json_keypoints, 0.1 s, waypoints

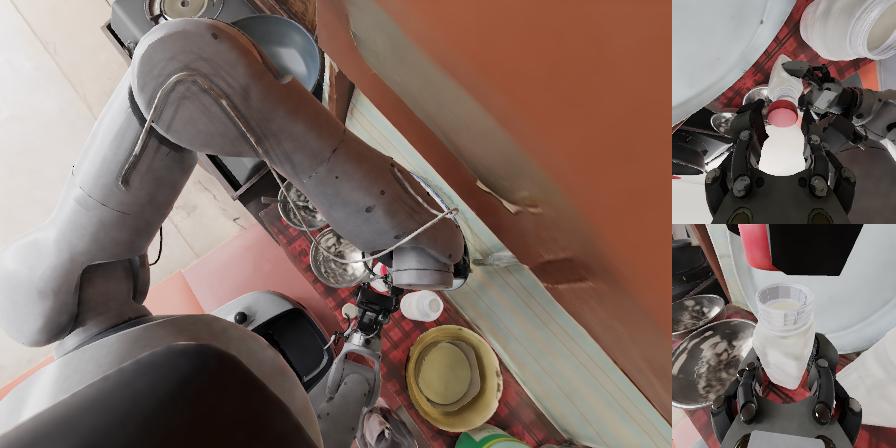R 365 33 90, 81 57 -13, 57 -82 -1, 58. L 361 29 192, 0 0 -100, -63 -78 0, 46. Camera 226 36 875, 15 20 -97, 80 -60 0
{"right": {"points": [267.4, -35.0, 105.4, 342.5, 65.4, 90.5, 387.3, 1.3, 90.0]}, "left": {"points": [361.0, 28.1, 311.7, 340.1, 3.2, 191.6, 381.5, 54.0, 191.7]}}

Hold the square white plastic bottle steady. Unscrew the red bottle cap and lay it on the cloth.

{"right": {"points": [267.3, -35.2, 105.1, 353.6, 49.1, 90.3, 376.1, 17.1, 90.2]}, "left": {"points": [361.1, 28.3, 317.7, 354.4, 20.6, 197.7, 367.1, 36.6, 197.7]}}
